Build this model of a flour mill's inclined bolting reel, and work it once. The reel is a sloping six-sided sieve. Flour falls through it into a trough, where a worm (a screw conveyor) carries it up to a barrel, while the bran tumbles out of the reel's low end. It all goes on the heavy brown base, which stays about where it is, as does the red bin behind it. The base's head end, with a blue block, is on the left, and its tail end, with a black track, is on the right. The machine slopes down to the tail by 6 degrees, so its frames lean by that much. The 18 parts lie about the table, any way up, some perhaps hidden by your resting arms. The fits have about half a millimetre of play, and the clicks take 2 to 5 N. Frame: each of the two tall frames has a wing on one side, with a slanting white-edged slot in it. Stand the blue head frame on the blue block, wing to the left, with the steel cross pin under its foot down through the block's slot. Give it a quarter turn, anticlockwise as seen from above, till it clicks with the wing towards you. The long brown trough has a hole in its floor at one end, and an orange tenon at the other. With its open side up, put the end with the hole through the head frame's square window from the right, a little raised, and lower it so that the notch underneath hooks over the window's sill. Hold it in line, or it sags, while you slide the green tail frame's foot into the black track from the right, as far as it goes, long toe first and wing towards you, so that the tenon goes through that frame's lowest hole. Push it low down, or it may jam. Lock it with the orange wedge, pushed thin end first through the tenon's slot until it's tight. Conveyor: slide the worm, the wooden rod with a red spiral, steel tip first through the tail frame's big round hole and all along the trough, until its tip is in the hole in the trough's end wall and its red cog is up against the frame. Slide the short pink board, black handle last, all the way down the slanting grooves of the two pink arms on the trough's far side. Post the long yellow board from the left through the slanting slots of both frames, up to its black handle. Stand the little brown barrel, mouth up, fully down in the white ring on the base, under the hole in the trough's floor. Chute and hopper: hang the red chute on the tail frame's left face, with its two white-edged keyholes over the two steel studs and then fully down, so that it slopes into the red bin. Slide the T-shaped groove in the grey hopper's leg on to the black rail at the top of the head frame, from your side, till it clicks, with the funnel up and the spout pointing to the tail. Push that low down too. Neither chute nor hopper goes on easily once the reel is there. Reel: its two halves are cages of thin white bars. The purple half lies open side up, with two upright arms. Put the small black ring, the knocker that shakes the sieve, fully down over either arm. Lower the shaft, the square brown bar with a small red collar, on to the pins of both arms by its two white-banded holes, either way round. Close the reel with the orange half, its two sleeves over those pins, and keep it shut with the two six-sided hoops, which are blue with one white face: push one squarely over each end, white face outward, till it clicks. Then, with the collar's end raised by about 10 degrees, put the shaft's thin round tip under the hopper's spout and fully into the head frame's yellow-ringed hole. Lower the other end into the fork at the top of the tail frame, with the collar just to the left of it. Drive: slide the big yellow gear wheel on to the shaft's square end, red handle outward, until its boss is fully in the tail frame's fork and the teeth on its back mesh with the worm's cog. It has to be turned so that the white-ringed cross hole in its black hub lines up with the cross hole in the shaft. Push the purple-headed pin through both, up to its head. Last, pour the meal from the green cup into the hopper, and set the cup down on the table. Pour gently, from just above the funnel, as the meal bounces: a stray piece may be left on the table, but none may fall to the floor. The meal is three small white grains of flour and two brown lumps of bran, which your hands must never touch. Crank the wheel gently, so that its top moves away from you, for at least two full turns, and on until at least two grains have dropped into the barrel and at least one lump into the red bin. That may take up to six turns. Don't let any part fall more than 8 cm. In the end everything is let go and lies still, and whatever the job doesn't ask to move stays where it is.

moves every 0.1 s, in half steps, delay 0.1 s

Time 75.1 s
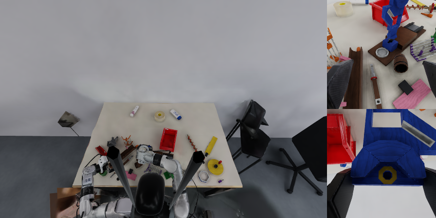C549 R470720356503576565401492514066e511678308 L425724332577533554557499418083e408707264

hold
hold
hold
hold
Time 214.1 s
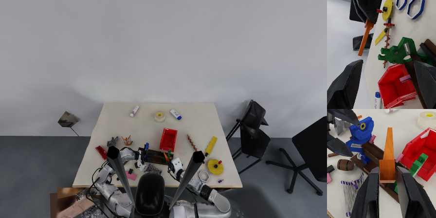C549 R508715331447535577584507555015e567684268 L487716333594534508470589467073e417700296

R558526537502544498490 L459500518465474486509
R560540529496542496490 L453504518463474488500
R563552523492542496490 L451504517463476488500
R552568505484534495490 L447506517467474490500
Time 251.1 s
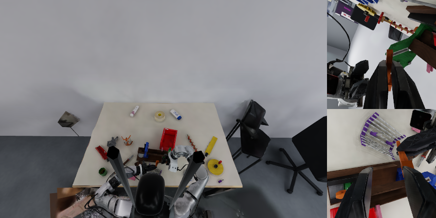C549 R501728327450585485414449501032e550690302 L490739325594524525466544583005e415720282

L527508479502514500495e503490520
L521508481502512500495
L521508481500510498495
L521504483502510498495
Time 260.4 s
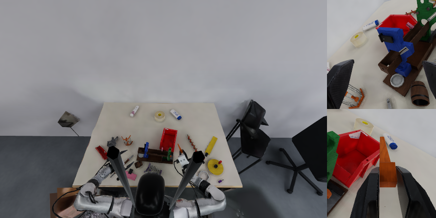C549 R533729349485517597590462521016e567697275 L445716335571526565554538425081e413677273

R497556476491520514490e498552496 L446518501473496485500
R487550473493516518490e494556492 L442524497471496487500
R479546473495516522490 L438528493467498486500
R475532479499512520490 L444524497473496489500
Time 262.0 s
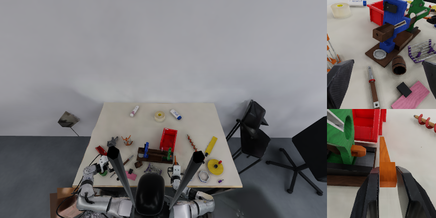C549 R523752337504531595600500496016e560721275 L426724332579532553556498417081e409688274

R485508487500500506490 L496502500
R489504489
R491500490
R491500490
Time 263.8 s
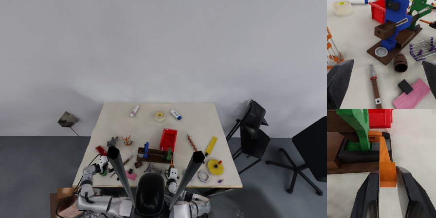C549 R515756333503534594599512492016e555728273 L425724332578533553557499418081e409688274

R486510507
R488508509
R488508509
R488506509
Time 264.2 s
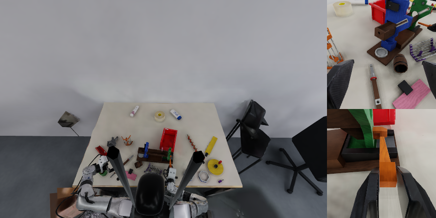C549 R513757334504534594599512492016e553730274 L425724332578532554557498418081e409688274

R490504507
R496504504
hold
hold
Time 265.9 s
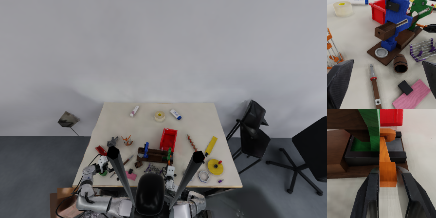C549 R511758338503535594599511493016e551730277 L425724332578532554557498418081e409688274

R499498512
R499498516
R500500500
R500500500
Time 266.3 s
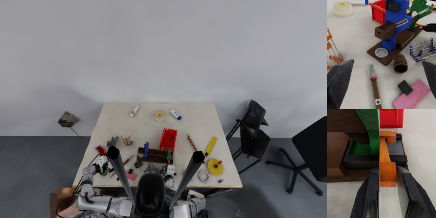C549 R511758339503535594599511493016e551730278 L425724332578532554557498418081e409688274

hold
hold
hold
R500498504
R500496508
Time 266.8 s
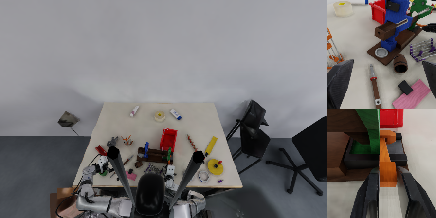C549 R511758339503535594599511493016e551730278 L425724332578532554557498418081e409688274

R501496512
R503498516
R503498516
R503498518
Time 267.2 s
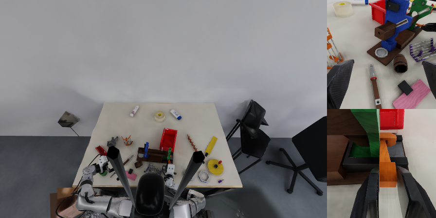C549 R511758341503535594599511493016e551730279 L425724332578532554557498418081e409688274

R501498518
R501498516
R501498516
R503498518
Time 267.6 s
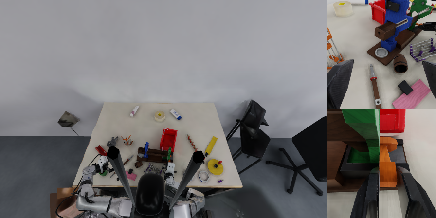C549 R511758343503535594599511493016e550730280 L425724332578532554557498418081e409688274

R503498516
R503496514
R503496512
R503496512
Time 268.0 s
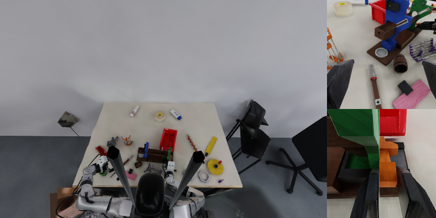C549 R512758345502535594599511493016e550730281 L425724332578532554557498418081e409688274

R503496510
R502496508
R500500500
hold
hold
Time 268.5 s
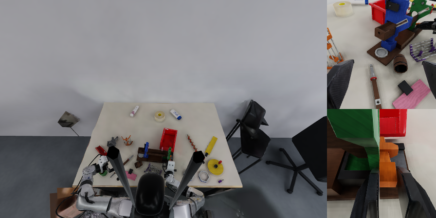C549 R512758345503535594599511493016e550730281 L425724332578532554557498418081e409688274

hold
hold
hold
hold
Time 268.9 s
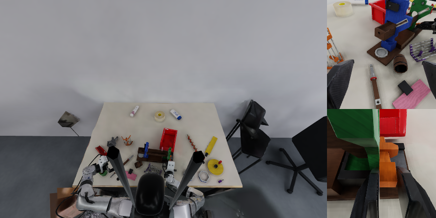C549 R512758345503535594599511493016e550730281 L425724332578532554557498418081e409688274

R500500500498500500514
R502500500498500500510
R500500500498500500508
hold
hold
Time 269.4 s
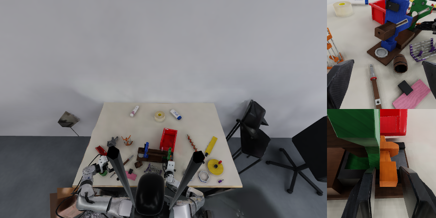C549 R511758345503536593599511493025e550730281 L425724332578532554557498418081e409688274

hold
hold
hold
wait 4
R501492482 L512504495505512510466
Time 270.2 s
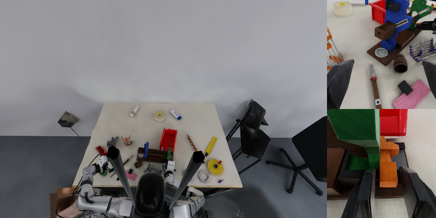C549 R511758345503536593599511493025e550729281 L425724332578532554557498418081e409688274

R500484464 L524506491509524520466
R497480448502500500500 L533510486513534527478
R493482442 L531512486515536527500
R494490460 L531514484515536527500
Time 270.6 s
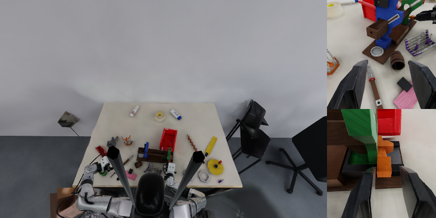C549 R512755339504535594599511492025e552729279 L429726330581539543543509410048e409689274

R495496480 L529514484517536527500
R496502492 L529516482517538527500
R498504492 L529516482517538525500
R498506494 L527518483517538525500
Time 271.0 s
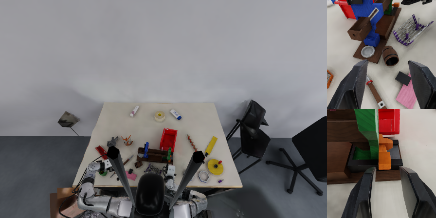C549 R512754337504534594599512492025e553729277 L434728327583548529520523405047e408691275

R498506494 L525518483517538523500
R500506496 L525520483517538523500
R500504496 L523520481517540523500
L521522481517540523500
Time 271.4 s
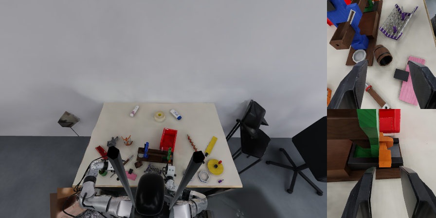C549 R512754336503535594599511493025e553729277 L438732324580557516495533406047e408693276

L519522483519540521500
L515522487519538523500
L515522487519538523500
L513524489519538523500
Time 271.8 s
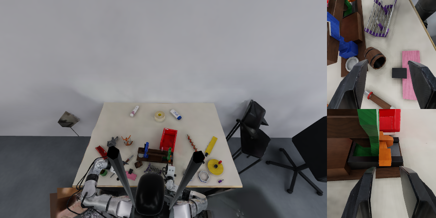C549 R512754336503535594599511493025e553729277 L440736321575567504470539413047e409696278

L513524489519538523500
L510522493521538523500
L508522496521536525500
L508522500521536523500
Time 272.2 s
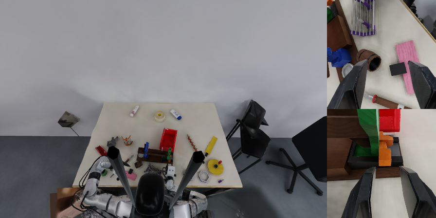C549 R512754336503535594599511493025e553729277 L441740319564576497447542426047e409698281

L506520502521536523500
L504518504521538523500
L500518504523536525500
L500518506523536525500
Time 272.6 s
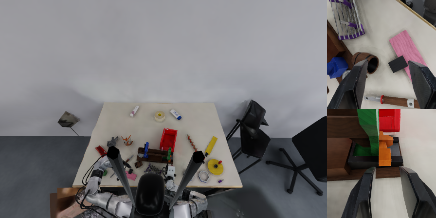C549 R512754336503535594599511493025e553729277 L441744319552585494427540444047e410700283

L500518508523536525500
L503518510521538523500
L500518508519538523500
L498518508519538525500
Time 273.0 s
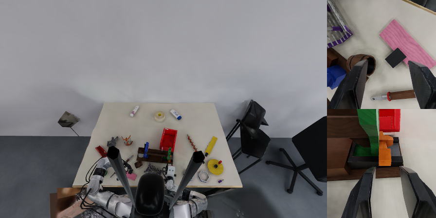C549 R512754336503535594599511493025e553729277 L440748320538592494413534465047e411701285

L498518506519538525500
L500518508519540525500
L501518510519540525500
L501518514519540525500
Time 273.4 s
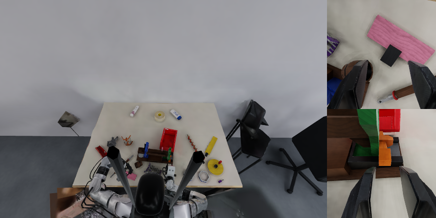C549 R512754336503535594599511493025e553729277 L439752320523597495403522488047e412704288

L501516516521540523500
L503508514515528515500e507498512
L505506514515524513500e505496510
L505508512515526515500
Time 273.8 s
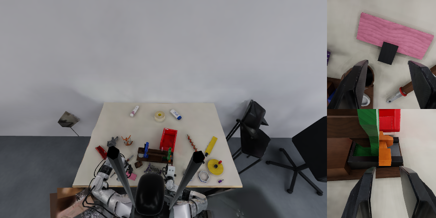C549 R512754336503535594599511493025e553729277 L438754322511599501401511506047e414705290

L509512510513526513500
L511508513515528511500
L511508515517528511500
L513506515517526511500
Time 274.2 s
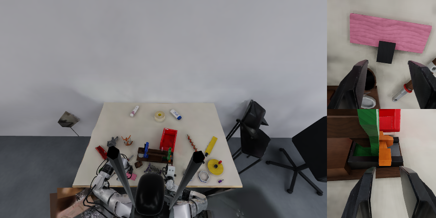C549 R512754336503535594599511493025e553729277 L438756323504600506402503521047e414706291

L511500513512518505500
L509496510508510502500
L506496508504506500500
L508498506
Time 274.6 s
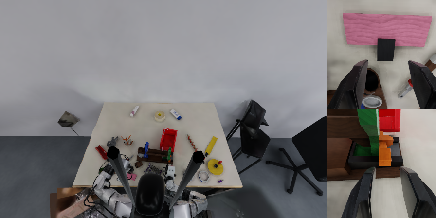C549 R512754336503535594599511493025e553729277 L439757324501600509404499528047e415708291

L508498506
L508498506
L508496506
L506496504
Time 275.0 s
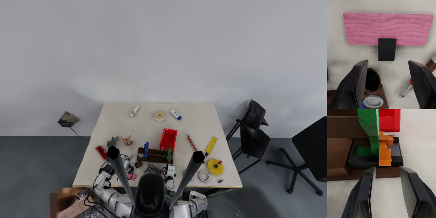C549 R512754336503535594599511493025e553729277 L439757324502600510404499529047e415708291

L502498504
hold
hold
hold
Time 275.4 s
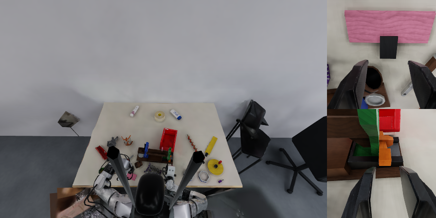C549 R512754336503535594599511493025e553729277 L440756325502599510404499530047e416709292

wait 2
L500516502502498500500
L500532506
L498538506
L494532508
L494526504
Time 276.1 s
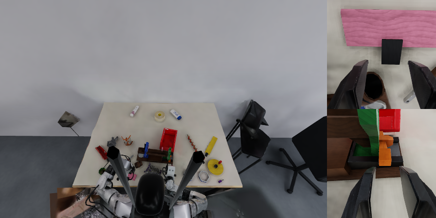C549 R512754336503535594599511493025e553729277 L440762326503599511404499529047e417712292

L494524502e500498500
L496514500e496490498
L494510498
L502506496500500500460
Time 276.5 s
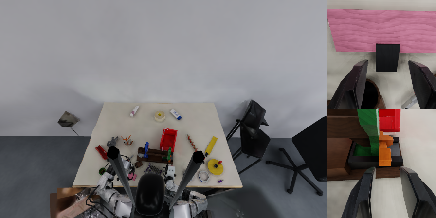C549 R512754336503535594599511493025e553729277 L440765326502599511404499529047e417713292

L500502498500500500460
L498502498500500500466
L498502498498500502477
L498502498500500502477
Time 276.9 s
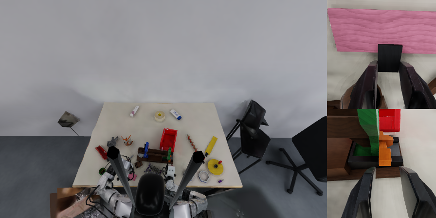C549 R512754336503535594599511493025e553729277 L440765326503599511404499529023e417713292

L498502498498500502477
L498492498
L498482498
L504468498
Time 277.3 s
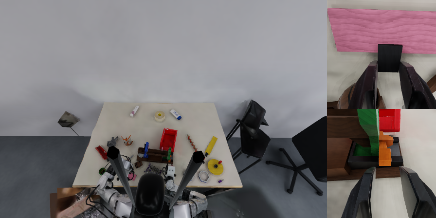C549 R512754336503535594599511493025e553729277 L439764326500599511404497529023e417711292

L508458500
L508470498
L510486495
L510498497
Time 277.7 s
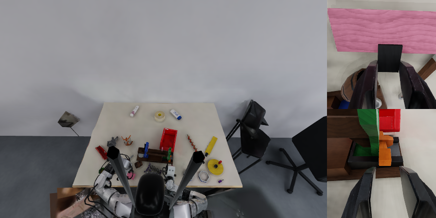C549 R512754336503535594599511493025e553729277 L439759326500599511404497529023e416708292

L506496500
L506496500e498490500
L506496500
L504498500
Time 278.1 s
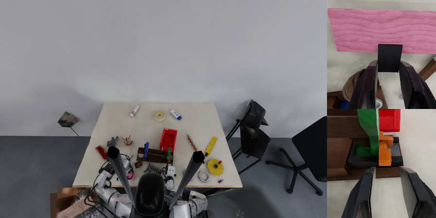C549 R512754336503535594599511493025e553729277 L439759326501599511404498529023e416707292

hold
hold
hold
hold
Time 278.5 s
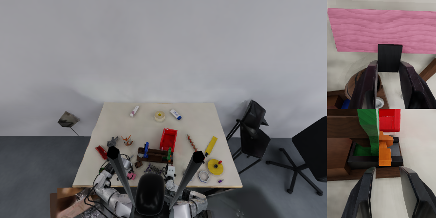C549 R512754336503535594599511493025e553729277 L440759326502599510404499529023e416707292

hold
hold
L482470531512492503490
L465440562520484509490
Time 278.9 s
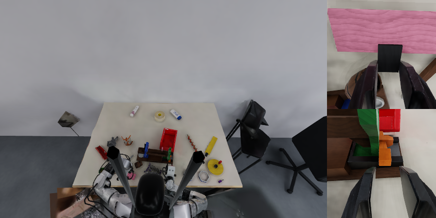C549 R512754336503535594599511493025e553729277 L439758327501599512404498529023e416705293

L456416582529476511490
L458414578526474509490
L464416574526472503490
L470414578528472499490
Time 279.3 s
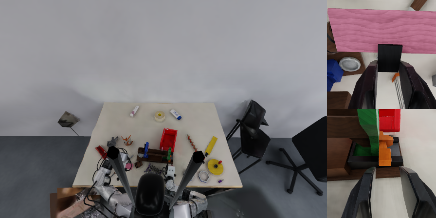C549 R512754336503535594599511493025e553729277 L432741343492595531402487513023e418699297

L490422587528476497490
L503426594528480497490
L518444585524486499490e546468544
L524460573518490501490e546468536
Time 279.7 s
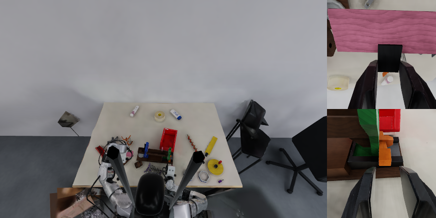C549 R512754336503535594599511493025e553729277 L433728358491588547400490500023e424694303

L529472565514494503490
L546462568516496507490
L552442571523496511490
L563426565527496515490
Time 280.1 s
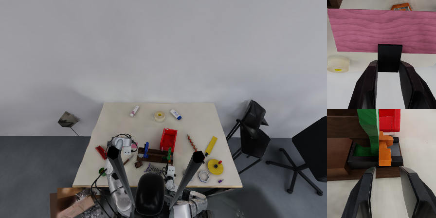C549 R512754336503535594599511493025e553729277 L443720371489582556401489498023e434688309

L561418555529494519490
L566440539523496515490
L566462529517498511490
L565478523512500507490
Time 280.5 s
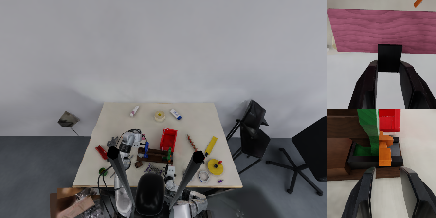C549 R512754336503535594599511493025e553729277 L456710379484573567402482495023e447683312

L569494518510502503490
L569512513506504502490
L571522510506506500490
L568532507502508498490
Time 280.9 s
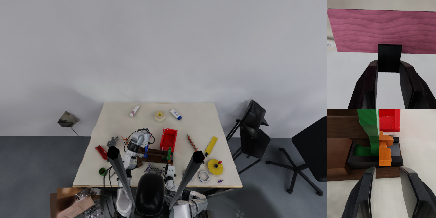C549 R512754336503535594599511493025e553729277 L469711381487570570401483498023e456683313

L566538505502508496490
L562538503500508496490
L540524502
L530520498502504500490
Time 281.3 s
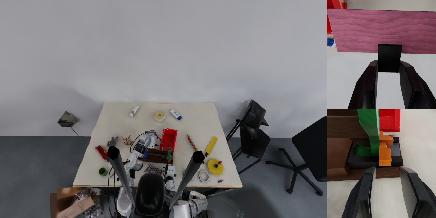C549 R512754336503535594599511493025e553729277 L481719381494572569401488504023e461686314

L526518497502502498490
L536522494
L536516492500506496490
L528510495
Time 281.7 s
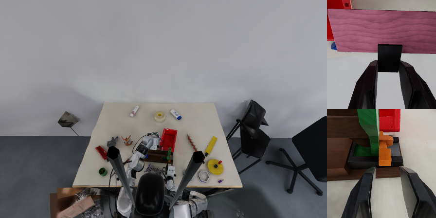C549 R512754336503535594599511493025e553729277 L485723380495572569401489505023e462689314

L516506491
L509504488
L509504484
L511498485
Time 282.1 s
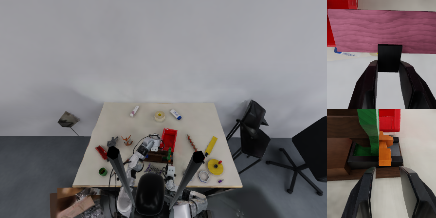C549 R512754336503535594599511493025e553729277 L485726378496573568401489505023e460693314

L511498485
L509498486
L509496488
L512494493
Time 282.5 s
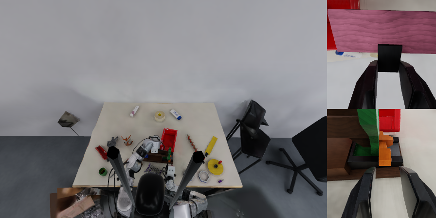C549 R512754336503535594599511493025e553729277 L485727376496573569401489506023e457696315

L510492497
L508494498
L508494498
L508494498
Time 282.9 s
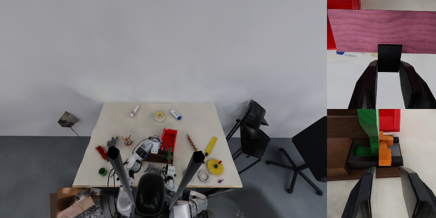C549 R512754336503535594599511493025e553729277 L486727376496572569401489506023e457696315

L506496500
L506496500
L504496500
L502496500
